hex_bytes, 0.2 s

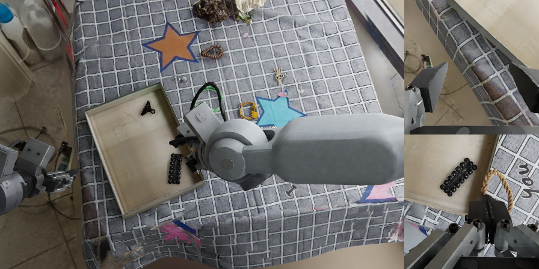R -12 855 275, -22 94 27, 78 0 62, 3. L -307 851 251, 20 85 49, 92 0 -38, 69. Camera 972, 0 93 36, 100 0 0

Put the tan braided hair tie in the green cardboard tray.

A9F72D91E8017F4803FFF8008008008008008004BE
